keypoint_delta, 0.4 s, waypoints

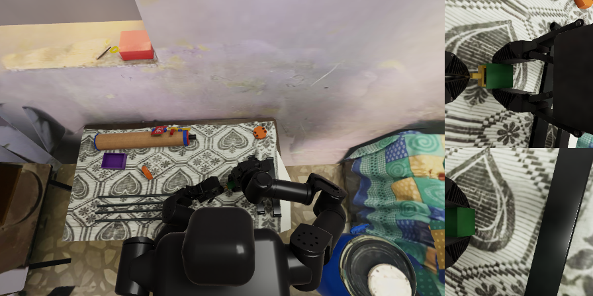R 43 1126 236, -26 96 -9, 35 0 -94, 34. L -15 1131 213, 60 77 22, 34 0 -94, 0. Camera 1153, -1 94 35, 100 1 0

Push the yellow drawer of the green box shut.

R500500500505499486494499515 L511500504499499500500499501
